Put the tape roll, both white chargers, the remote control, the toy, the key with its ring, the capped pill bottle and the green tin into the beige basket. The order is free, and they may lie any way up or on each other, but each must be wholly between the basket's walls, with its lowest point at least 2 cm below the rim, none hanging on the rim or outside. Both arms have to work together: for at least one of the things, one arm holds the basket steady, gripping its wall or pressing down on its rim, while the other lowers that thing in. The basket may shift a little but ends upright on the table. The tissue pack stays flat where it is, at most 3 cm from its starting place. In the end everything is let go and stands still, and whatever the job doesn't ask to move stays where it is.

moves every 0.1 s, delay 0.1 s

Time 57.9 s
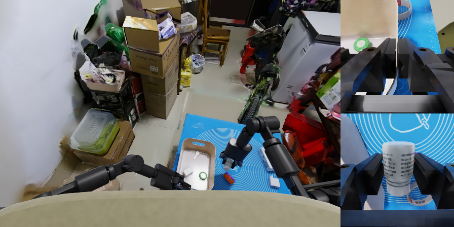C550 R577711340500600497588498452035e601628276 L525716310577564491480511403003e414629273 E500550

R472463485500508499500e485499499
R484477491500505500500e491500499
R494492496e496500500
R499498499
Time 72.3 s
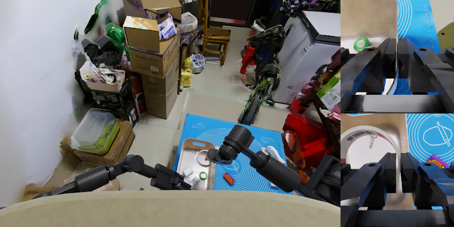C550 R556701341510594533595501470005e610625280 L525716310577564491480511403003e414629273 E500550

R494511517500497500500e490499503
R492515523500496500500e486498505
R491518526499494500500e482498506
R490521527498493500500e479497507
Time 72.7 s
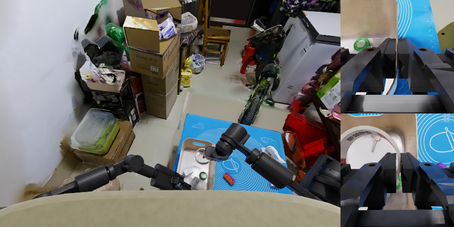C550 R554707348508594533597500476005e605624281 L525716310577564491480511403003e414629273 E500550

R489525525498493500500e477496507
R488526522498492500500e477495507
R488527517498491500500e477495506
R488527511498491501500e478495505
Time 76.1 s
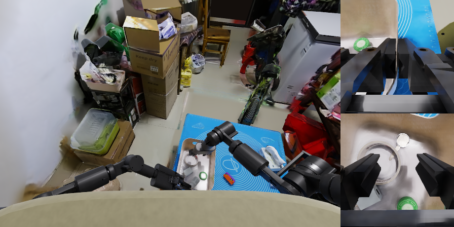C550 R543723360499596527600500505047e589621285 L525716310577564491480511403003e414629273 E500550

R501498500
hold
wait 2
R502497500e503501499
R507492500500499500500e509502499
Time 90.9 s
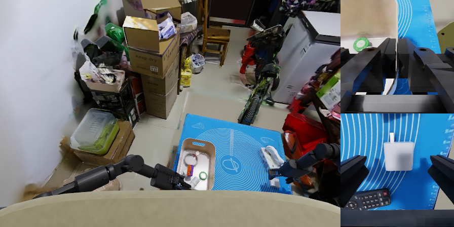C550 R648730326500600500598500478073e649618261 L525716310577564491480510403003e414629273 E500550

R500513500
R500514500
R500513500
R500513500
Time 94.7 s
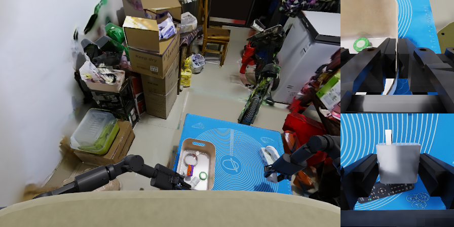C550 R633721327497600496594502465047e647618263 L525716310577564491480510403003e414629273 E500550

R442497510497513502500e470511518
R439493511497513502500e466510520
R436489512497514501500e463508521
R435486512497514500500e461505522
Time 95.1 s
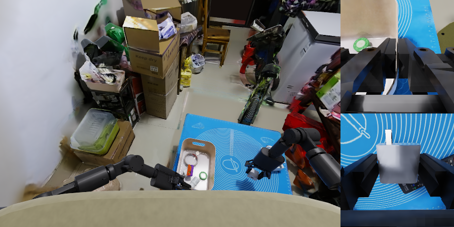C550 R608720330493599492584501445047e634623271 L525716310577564491480510403003e414629273 E500550

R436482513498513500500e461503522
R436478514499513499500e460500522
R440475513499513498500e460497521
R443472512500512498500e461495519
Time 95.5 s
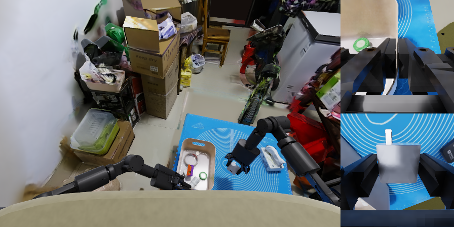C550 R581712335493599490569498428047e617624280 L525716310577564491480510403003e414629273 E500550

R449471511501512498500e464493517
R455472509501511498500e467492515
R459473508502509498500e469491513
R465476506502508498500e473492510
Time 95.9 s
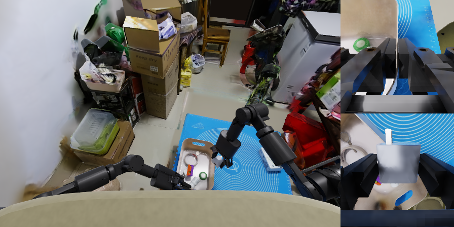C550 R560700339495600492554496416047e602621286 L525716310577564491480510403003e414629273 E500550

R472480505501507499500e478492509
R481485504501504499500e485494506
R490491502501502499500e492496503
R497497501e497499501
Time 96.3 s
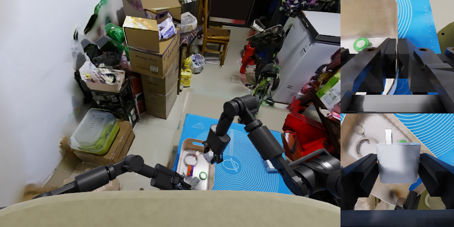C550 R550692341496600494547497412047e594619289 L525716310577564491480510403003e414629273 E500550

hold
hold
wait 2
R499505501500502500500e499500499
R498519504500507500500e496501497
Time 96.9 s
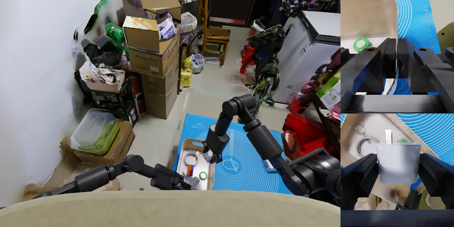C550 R550692341497600495545497411047e592619289 L525716310577564491480510403003e414629273 E500550

R497535507501513499500e493503496
R498548507501517499500e491503494
R500555504501518498500e489504493
R501557498502517498500e489503493
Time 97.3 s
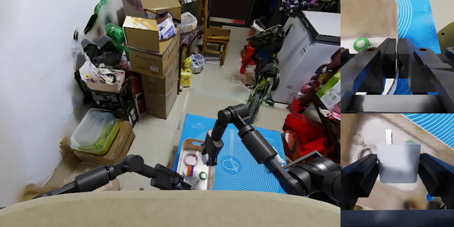C550 R549712344498600497522498403047e589620287 L525716310577564491480510403003e414629273 E500550

R501551493502514498500e491504493
R502540492501511498500e492502495
R500524494501507499500e495501497
R500508497e498501498
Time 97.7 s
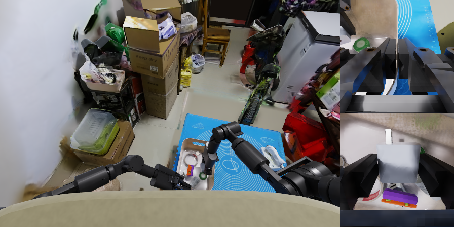C550 R550730340500600499505499400047e586621285 L525716310577564491480510403003e414629273 E500550

hold
hold
hold
hold
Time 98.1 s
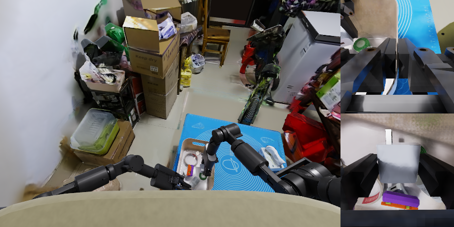C550 R550730341500600500504500400047e586621285 L525716310577564491480510403003e414629273 E500550

R500506500
R500511500
R500511501
R500507501
R500504500
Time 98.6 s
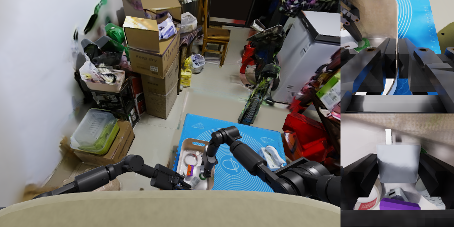C550 R550734340500600499504499400047e584620286 L525716310577564491480510403003e414629273 E500550

R499504500
R499502500500499500514
R500499500500499500514
R500499500500500500511
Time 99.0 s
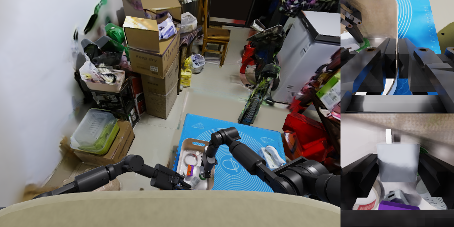C550 R550735341500600500505500400057e584619286 L525716310577564491480510403003e414629273 E500550

hold
R500494500
R500488500
R500488499
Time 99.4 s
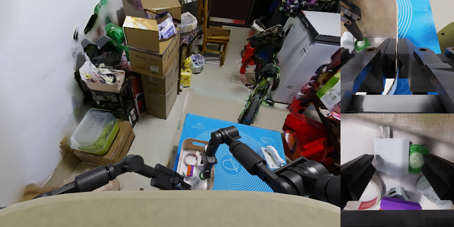C550 R549732342500600500505500400060e584620285 L525716310577564491480510403003e414629273 E500550

R500487499
R501487499
R500486500
R500492500
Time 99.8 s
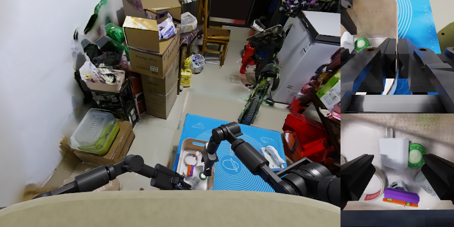C550 R549727341500600500505500400060e586621284 L525716310577564491480510403003e414629273 E500550

R500498500
hold
hold
R500493502499502501500e502500501
R498475505499506503500e507500502
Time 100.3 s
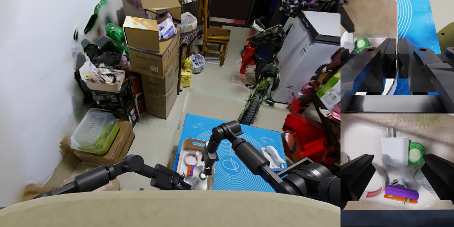C550 R549725341500600499505499400060e587621284 L525716310577564491480510403003e414629273 E500550

R497455505499510505500e514502501
R499442502498511506500e517501502
R501440497498509506500e517500502
R503448494498506505500e515500502
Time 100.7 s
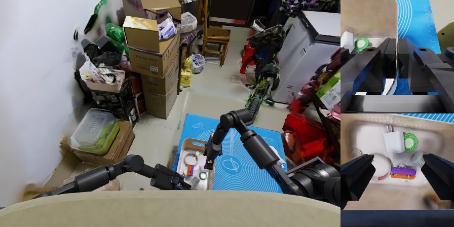C550 R548705342492600497491497401060e592622285 L525716310577564491480510403003e414629273 E500550

R503467494499503503500e509500501
R502488497e504500500
hold
hold
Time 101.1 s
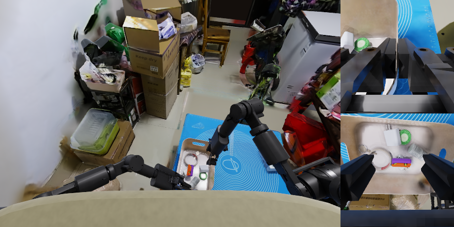C550 R549693341488599497486496401060e597622285 L525716310577564491480510403003e414629273 E500550

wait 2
R505505498e504502498
R518520491498501502500e516509488
R536537481498502504500e532516474
R554548471498503504500e547520460
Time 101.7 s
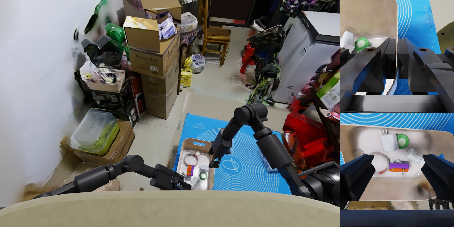C550 R555699338486599496486494401060e602624281 L525716310577564491480511403003e414629273 E500550

R570552462499502503500e556517451
R580549456e562510443
R586541452502501500500e564500441
R585529453503500498500e562490442
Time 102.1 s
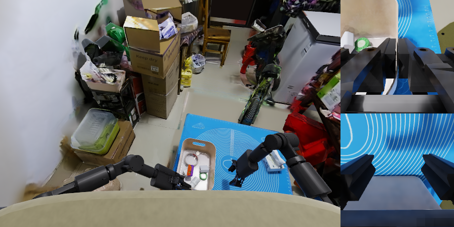C550 R585720323482598496484493402060e625630261 L525716310577564491480511403003e414629273 E500550

R578518456503497497500e555482450
R565509464503496497500e545479460
R547502475502497497500e533480472
R528500485501497498500e519487485
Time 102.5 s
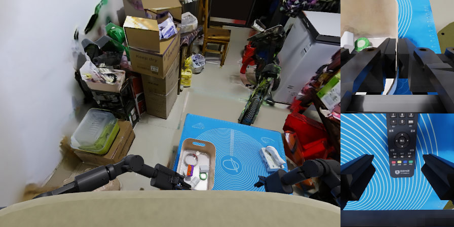C550 R616727306485599500488498401060e647624242 L525716310577564491480510403003e414629273 E500550

R510500494e507495493
R502500499
hold
hold
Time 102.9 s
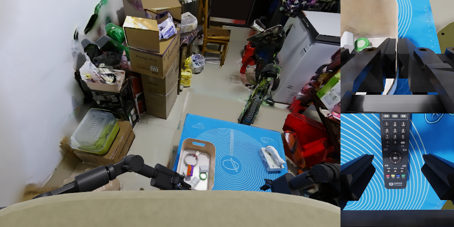C550 R620727304486599500490499401060e651621239 L525716310577564491480510403003e414629273 E500550

hold
R499505501500501500513
R498511502500501500513
R498512503500501500510
R498512502
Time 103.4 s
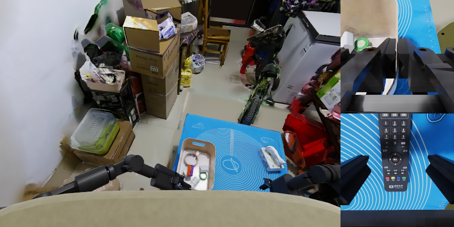C550 R620730305486599500489499401070e649622239 L525716310577564491480510403003e414629273 E500550

R498513501
R498514501
R497513501
R497512500
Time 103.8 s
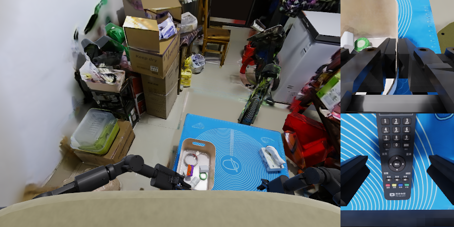C550 R619735305486599500488499401071e646624240 L525716310577564491480510403003e414629273 E500550

R498511500
R499507500
R499504501500500500494
R499504500500500500494
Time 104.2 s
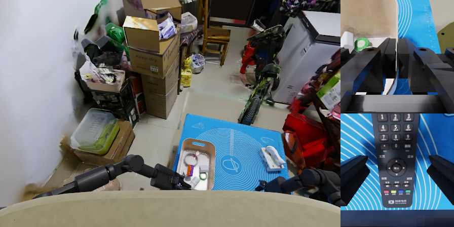C550 R619740305486599500488499401071e644626241 L525716310577564491480510403003e414629273 E500550

R500502500501500500489
R500500500500500500489
R500500500500500500489
R500500499500500500489
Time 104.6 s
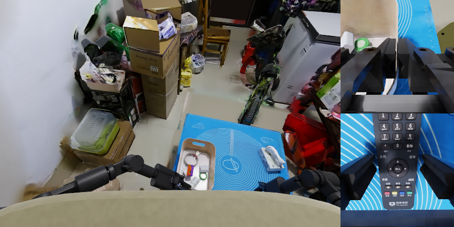C550 R618740305486599501488499401055e643626241 L525716310577564491480510403003e414629273 E500550

R500497500500500500489
R500494500500500500489
R500490500500500500489
R501487500500500500494
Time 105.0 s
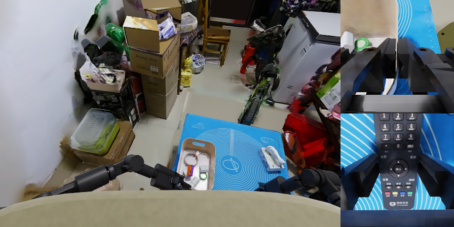C550 R618738306486599501488500401047e644626241 L525716310577564491480510403003e414629273 E500550

R501486500500500500494
R500486500500500500494
R500487500500500500504
R501493500
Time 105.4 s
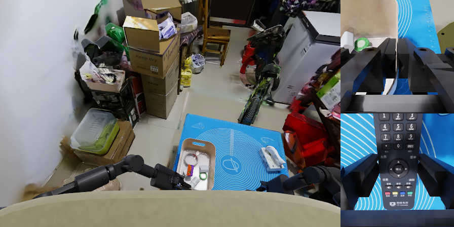C550 R618733306486599501488500401047e647624240 L525716310577564491480510403003e414629273 E500550

R500498500
hold
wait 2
R490496506e495503505
R465484521500503501500e481511518
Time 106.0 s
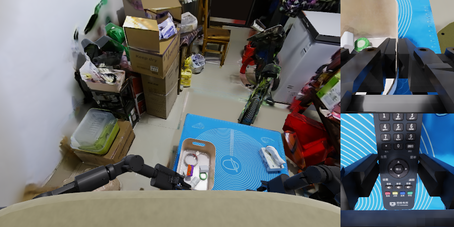C550 R618731306486599501488499401047e646624241 L525716310577564491480510403003e414629273 E500550

R439468540500506501500e465517533
R428453553502507500500e454517545
R430443556504508500500e452511548
R444444548504508499500e457504543
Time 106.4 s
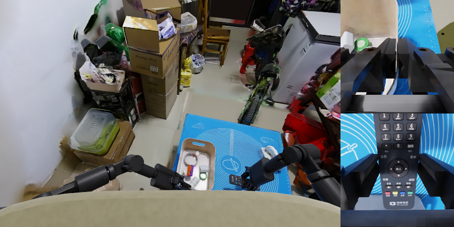C550 R593716322486599503478500402047e633630253 L525716310577564491480510403003e414629273 E500550

R466461531504505499500e472500529
R487484512e489499511
R498497501
hold
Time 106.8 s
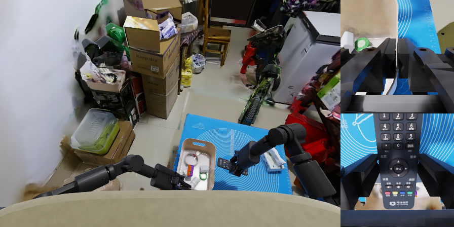C550 R580702333487599509472505404047e621631264 L525716310577564491479511403003e414629273 E500550

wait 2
R496501505e494500505
R484504519501501500500e481500514
R468505534502502500500e466498523
R454503544504501500500e454494530
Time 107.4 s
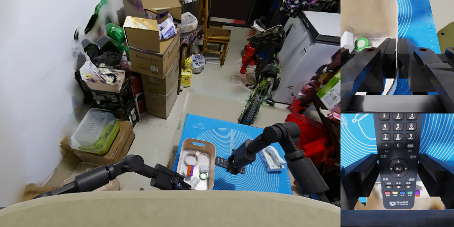C550 R575704338488599509471505405047e616630268 L525716310577564491480510403003e414629273 E500550

R444501544504498500500e448489531
R440497541504496499500e447484531
R442492535505494498500e451481527
R452490525504494498500e461482519
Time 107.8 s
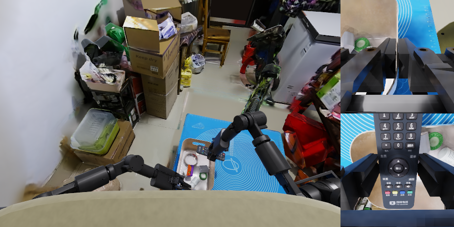C550 R552705355489598514474511404047e596626280 L525716310577564491480510403003e414629273 E500550

R470492514503496498500e476488511
R487496505e491495504
R497498502
hold
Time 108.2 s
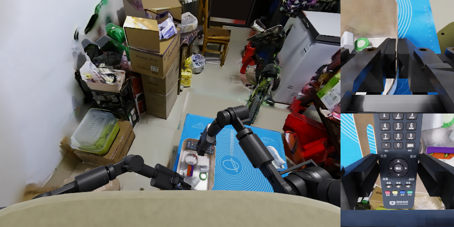C550 R541703360490598517479515403047e586621284 L525716310577564491480510403003e414629273 E500550

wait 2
R500506500
R500512500
R501514500
R501514500
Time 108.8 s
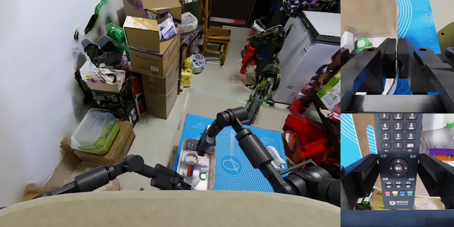C550 R542706361490598518479515403047e586621284 L525716310577564491480510403003e414629273 E500550

R500511500
R500511500
R500513500
R500514500
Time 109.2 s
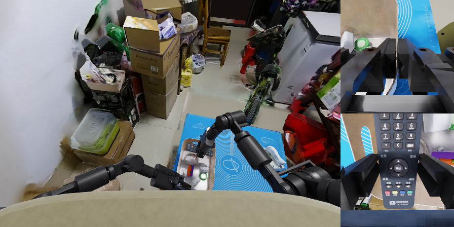C550 R542711361490598518479515403047e585621284 L525716310577564491480510403003e414629273 E500550

R499514499
R499511500
R500512500
R500513500
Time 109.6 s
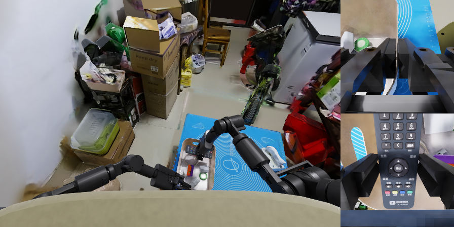C550 R542718360490598517479515403047e584621284 L525716310577564491480510403003e414629273 E500550

R500513500
R500513500
R500511500
R500511500
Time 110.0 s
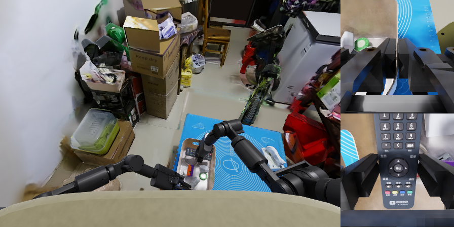C550 R542723360490598517479515403047e583620285 L525716310577564491480510403003e414629273 E500550

R499513500
R499513500
R500513500
R500511500
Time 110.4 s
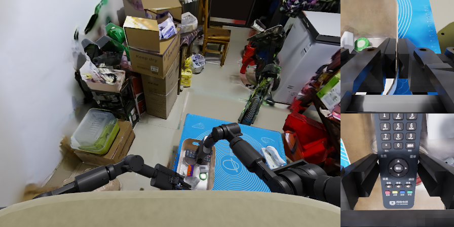C550 R542729360490598517479515403047e582619286 L525716310577564491480510403003e414629273 E500550

R500508500
R500505500e501494507
R499501501500500500514
R499498501500500500513
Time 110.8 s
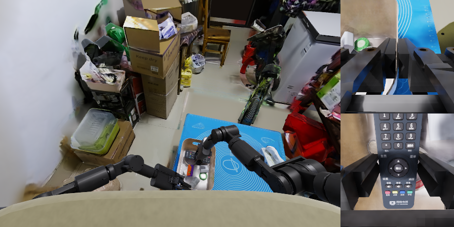C550 R541732360490598517479515403048e581617288 L525716310577564491480510403003e414629273 E500550

R500499500500500500511 L500500500500500500521
L500500500500500500521
L500500500501501500517
hold
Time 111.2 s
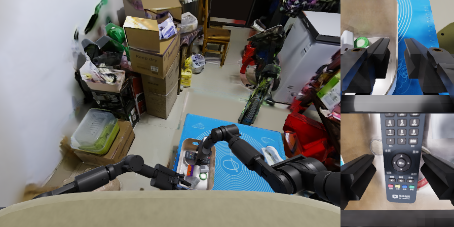C550 R541731360490598518479515403058e581617289 L525716310576564491480510402020e414629273 E500550

hold
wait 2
R500496500 L498494500500500500509
R500493500 L496488500500500500509
R500493500 L494488499500500500507
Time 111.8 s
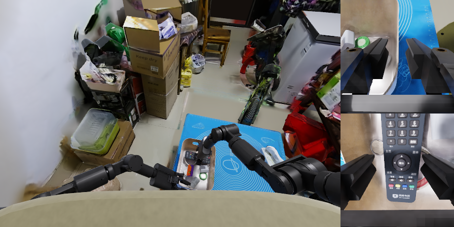C550 R541730361490598518479516403058e582617288 L524714311576564491480510402025e413629273 E500550

R500492500 L494488499
R500492500 L495489499
R500493499 L495489499501500500510
R500492500 L494488500501500500510
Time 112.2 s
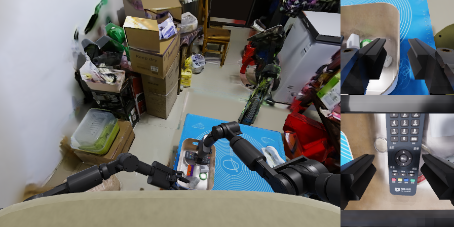C550 R541727361490598518479516403058e583618287 L522709311577564491481510402029e408630272 E500550

R501492500 L494488500500501500508e496503493
R500491500 L494488500e498503492
R500492500 L495488499
R500496500 L497493500
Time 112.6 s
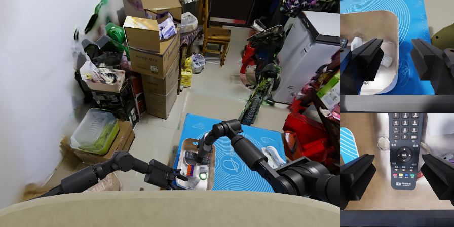C550 R541723361490598518479516403058e584619286 L520703310577564491480510403036e406631270 E500550

hold
hold
hold
R500495500e502501499
R498484500e504502498
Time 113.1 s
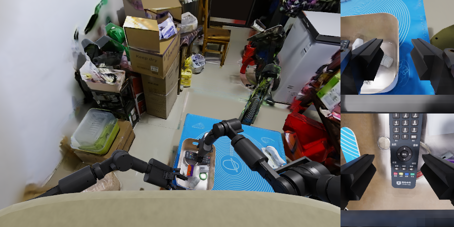C550 R541722361490598518479515403058e585620286 L520702310577563491480511403036e405632269 E500550

R497471499500500501500e505503497
R496460496e507505495
R497455490e507505495
R497454485e507505495
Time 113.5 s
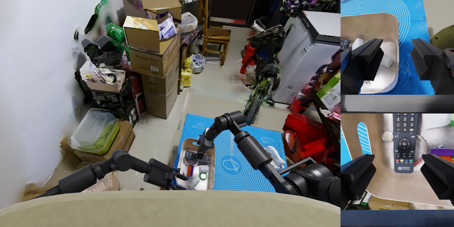C550 R540708360489598518479515403058e587621285 L520702310577563491480511403036e405632269 E500550

R498458484e507504496
R500467484e506503497
R501481489e503502498
R501494495e501500499
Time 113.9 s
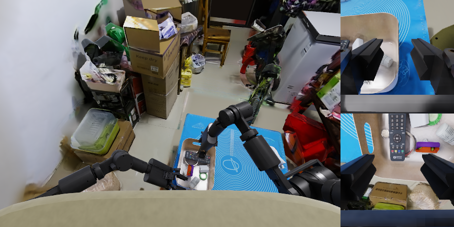C550 R539691353489598518479516403058e590623283 L520702310577563491480511403036e405632269 E500550

hold
hold
hold
hold
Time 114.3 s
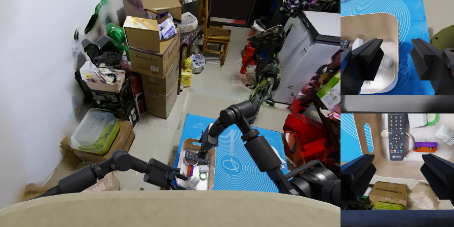C550 R540691352489598518479516403058e590623282 L520702310577563491480511403036e405632269 E500550

hold
hold
hold
hold
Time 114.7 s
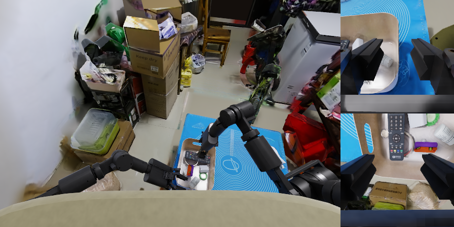C550 R540691352489598518479516403058e590623282 L520702310577563491480511403036e405632269 E500550

hold
hold
hold
hold
